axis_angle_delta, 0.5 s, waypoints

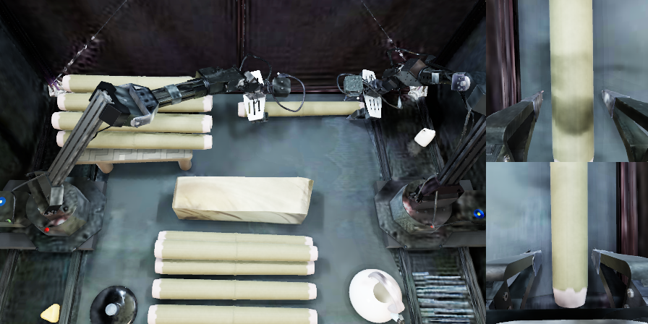R 348 -343 28, 14 43 -89, 99 1 16, 58. L 343 -76 31, 18 -43 -89, -98 -3 -18, 64. Camera -303 17 959, 44 -2 -90, -1 -100 2

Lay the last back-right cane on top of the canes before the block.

right position: 0.0 0.0 0.0; gripper: 2.9
left position: 0.0 0.0 -0.1; rotation: 0.74 0.67 -0.01 0.2; gripper: 2.9
